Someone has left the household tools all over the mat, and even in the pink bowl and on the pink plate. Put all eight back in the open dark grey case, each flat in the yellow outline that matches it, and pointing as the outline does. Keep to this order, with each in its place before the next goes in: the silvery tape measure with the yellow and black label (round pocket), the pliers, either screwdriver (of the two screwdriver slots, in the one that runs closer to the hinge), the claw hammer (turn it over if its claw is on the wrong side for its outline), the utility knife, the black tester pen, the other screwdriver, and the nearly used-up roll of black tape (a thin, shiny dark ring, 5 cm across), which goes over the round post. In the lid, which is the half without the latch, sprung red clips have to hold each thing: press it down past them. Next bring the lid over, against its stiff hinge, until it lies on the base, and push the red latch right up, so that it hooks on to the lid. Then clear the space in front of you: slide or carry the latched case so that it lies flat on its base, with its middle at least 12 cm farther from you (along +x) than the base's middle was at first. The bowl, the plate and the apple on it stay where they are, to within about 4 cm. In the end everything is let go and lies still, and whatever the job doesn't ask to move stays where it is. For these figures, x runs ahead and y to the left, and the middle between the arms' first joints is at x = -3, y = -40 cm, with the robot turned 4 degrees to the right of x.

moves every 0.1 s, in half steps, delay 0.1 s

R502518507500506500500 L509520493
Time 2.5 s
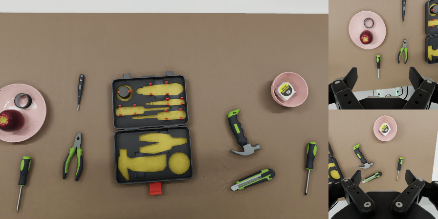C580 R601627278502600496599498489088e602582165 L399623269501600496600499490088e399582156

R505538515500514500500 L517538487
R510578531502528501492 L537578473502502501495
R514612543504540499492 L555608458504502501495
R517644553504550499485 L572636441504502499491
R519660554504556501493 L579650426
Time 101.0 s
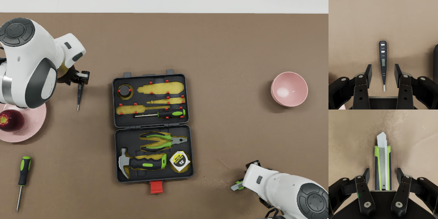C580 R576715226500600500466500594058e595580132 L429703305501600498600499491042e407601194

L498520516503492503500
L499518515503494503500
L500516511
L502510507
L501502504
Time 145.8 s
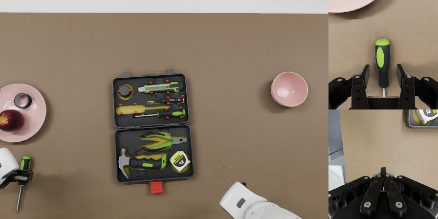C580 R552686214500600500492500600000e597586108 L388710232500600499599500486050e401580133

L499516515
L499514515
L499514515
L500514513
L500510511
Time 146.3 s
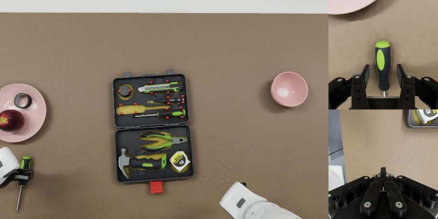C580 R552686214500600500492500600000e597586108 L388711233500600500599500485050e401580135

L501506509
L499500508
L500496506
L501494503
L500496500
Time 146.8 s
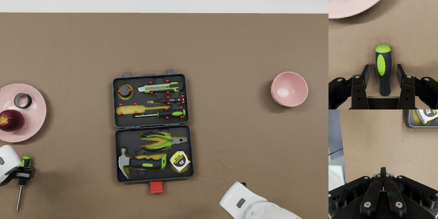C580 R552686214500600500492500600000e597586108 L388712234500600499599500485050e401580138

L501496496
L501498496
L501498496
L501498496
L501498496
L501498496
L501498496
L501498496
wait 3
L501496498502500501460
L501496498502500501460
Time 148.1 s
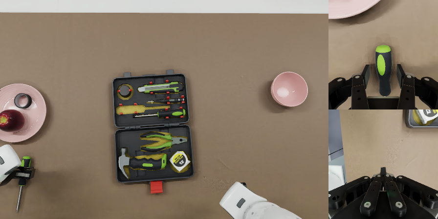C580 R552686214500600500492500600000e597586108 L388712234500600499599500485050e401580138

L501496498502500501460
L501498498502500501468
L499500497500498500473
L499500497500498500473
L499500497500498500473
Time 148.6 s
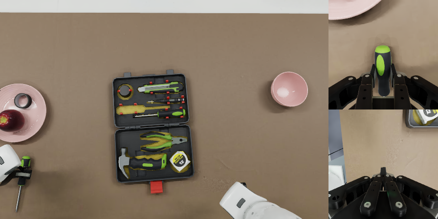C580 R552686214500600500492500600000e597586108 L388712234500600499599500485027e401580136

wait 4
L499480497
L501462498
L500424500
L499392504
L506376513502494501490
L513372517504490501490
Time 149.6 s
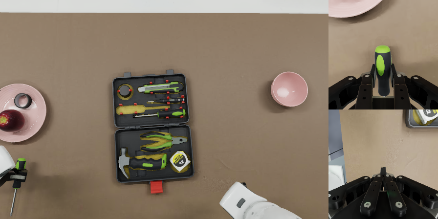C580 R552686214500600500492500600000e597586108 L388700233500600499599500485027e402581129

L545398535502472501490
L575424552502456501490
L615460575500434500490
L641486593498420499490
L654504604494412498490
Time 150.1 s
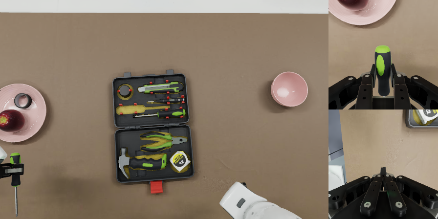C580 R552686214500600500492500600000e597586108 L401683240499600503599501516027e405582125

L659516614493410495490
L659520620494408494490
L657520624494406494490
L657520626494406494490
L652518628495406496490
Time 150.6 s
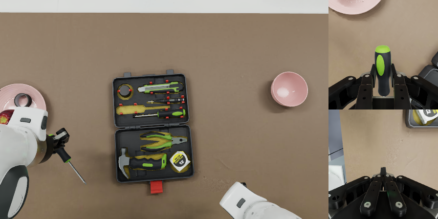C580 R552686214500600500492500600000e597586108 L429683254499600502576499565027e407581140

L648518627494406498490
L650518628494406498490
L649520623494410498490
L646524622496414499490
L623544608496428499490
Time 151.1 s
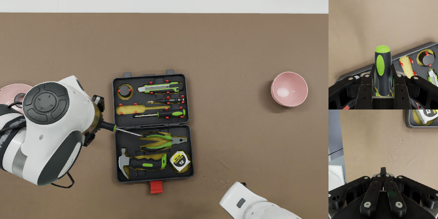C580 R552686214500600500492500600000e597586108 L459683273499600502519499598027e408586167

L600564595496440499490
L557578571496462499490
L524582553497478501490
L504570542499490502490
L498556535
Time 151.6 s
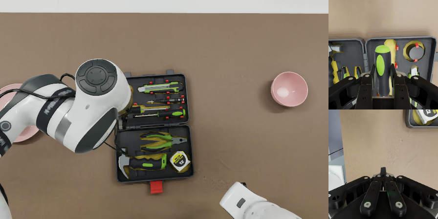C580 R552686214500600500492500600000e597586108 L472691280500600499495501600027e410593182

L499546532
L503546529
L503548527
L502552524
L502546524
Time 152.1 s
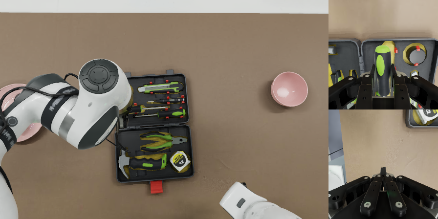C580 R552686214500600500492500600000e597586108 L472696282500600498494502600027e411595185

L500540523
L500532523
L500528523
L500528523
L500528523
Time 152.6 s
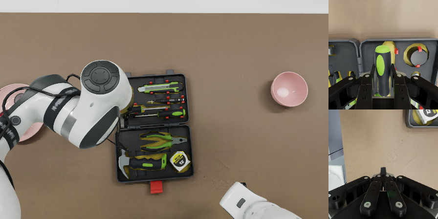C580 R552686214500600500492500600000e597586108 L472698282500600499494501600027e411596186

L501526520
L502520513
L503508510
L502498507
L502492505
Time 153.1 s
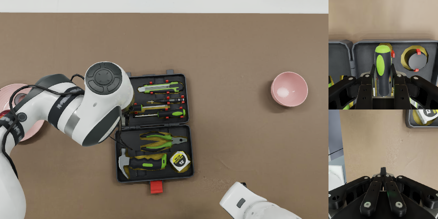C580 R552686214500600500492500600000e597586108 L472702284500600500493500600027e411597188

L501492503
L498496499
L497498497
L496500494
L496500494
L498500495
L497500497
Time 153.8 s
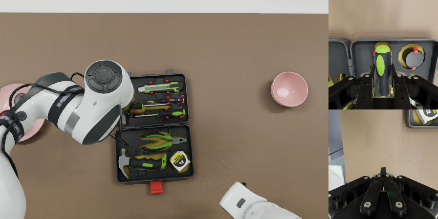C580 R552686214500600500492500600000e597586108 L472701285500600500493500600027e411597188

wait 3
L503502499
L503504499500504500490
L503510499
L503514499
L502520501
L502522501
L502528501
L501532503
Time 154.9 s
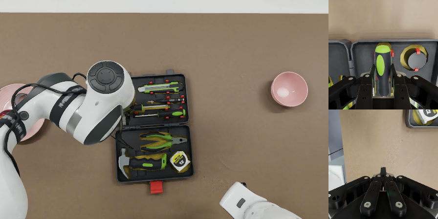C580 R552686214500600500492500600000e597586108 L472703284499600499494501600027e411598189

L503536503
L503538503
L503540503
L504540501
L503536497
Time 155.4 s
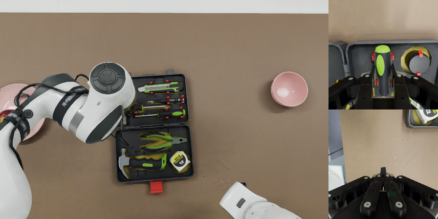C580 R552686214500600500492500600000e597586108 L472707285499600499494501600027e412599190

L503532497
L503530497
L503526499
L503526499
L503526499
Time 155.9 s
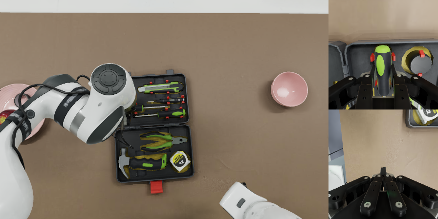C580 R552686214500600500492500600000e597586108 L472708285499600500495500600027e412600191

L503522499
L502510501
L502506501
L502506501
L502506501
L502506501
L502506501
L502506501
L502506501
L502506501
L502506501
L502506501
L501506498
L501506498
L501502498
L501498498
L501498498501500498514
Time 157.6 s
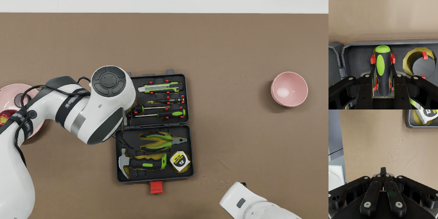C580 R552686214500600500492500600000e597586108 L472710285499600500495500600027e412600191

L501498498501500498509
L501498498501500498509
hold
hold
hold
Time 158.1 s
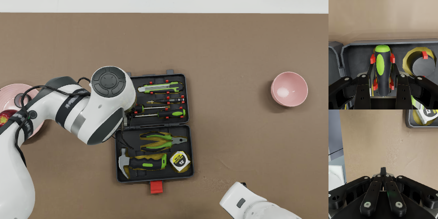C580 R552686214500600500492500600000e597586108 L472711285499600500495500600036e412600191

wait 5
R477504498504500499500 L501488498
R456508499508500501500 L501478498
R409516499518500502500 L501468498
R372522497527502503500 L501456498
R337530493533502503500 L499426497
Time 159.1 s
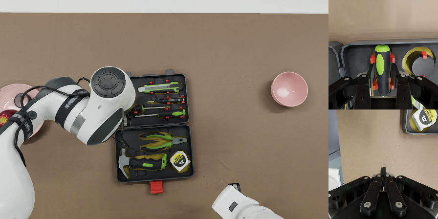C580 R544686215500600509491491599000e595587107 L472710285500600501495499600036e412599190

R319538491533502503500 L499400496
R308542491532502505500 L485378495496494501500
R304542496531502507500 L472368494496492499500
R301540505530502506500 L431390497497478497506
R299538509527500508500 L394418498498468495506
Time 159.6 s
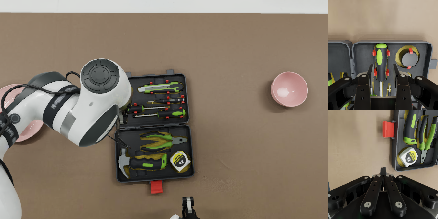C580 R512692212500593537492464593000e586588109 L469693286499600503490497599036e410594184

R309538512524500511500 L354448499498456495512
R319534514519500513500 L333468493499446496506
R367534523512500513500 L327474491500442494512
R407534528507500511500 L331474491502442494506
R440524532502500511500 L334470490503442492512
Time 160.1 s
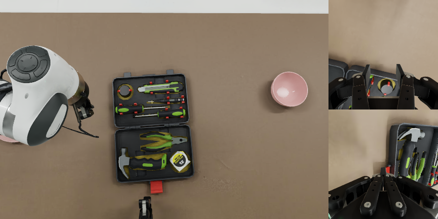C580 R488704215500587549492452587000e568591117 L437688288500600503459498591055e404589175

R458516529503500510500 L338470491505440493506
R461498520503498510500 L341470494505440491508
R458484511505498510500 L343470495505440491500
R456474504505498510500 L344470497503442491500
R457470502505496510500 L347472501503442491500
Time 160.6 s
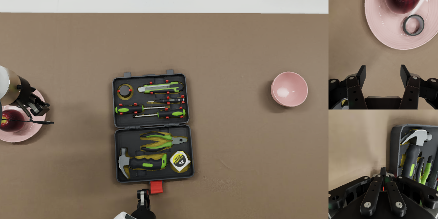C580 R488710218501588548493453588000e562592121 L406685288501600506430497571062e399586169

R457470502505498510500 L365480503503448491500
R459470502505498510500 L382490505503454491500
R465476502504498508500 L432512507503470491500
R478484501502500505500 L475532510501482492500
R490492499 L506540513500492494500
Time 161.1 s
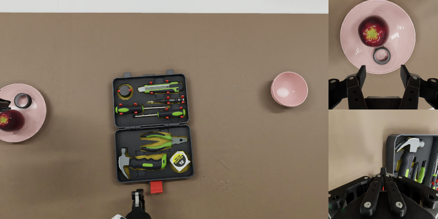C580 R483706219497587550493450586000e562592121 L378686287502600509412498547063e394585168

L519542517500496494500
L519526517
L519510517
L520498516
L521490514
